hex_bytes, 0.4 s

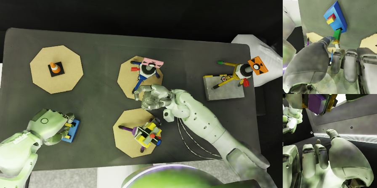R 130 633 74, -65 -56 -51, 75 -37 -54, 41, tips -54 -65 201, -51 -115 199, -29 -73 101, -9 -77 96, 11 -85 87. L -130 754 0, 26 97 -1, 18 -4 98, 10, tips -40 87 191, -41 105 191, -23 80 98, -2 81 92, 15 86 84. Camera 857, 19 97 16, 98 -19 0

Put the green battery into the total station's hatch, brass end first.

80080080080080080086E800800800800800800800800800800800800800800800528964752612772971FFF800800800800800800800800800800800800800800800
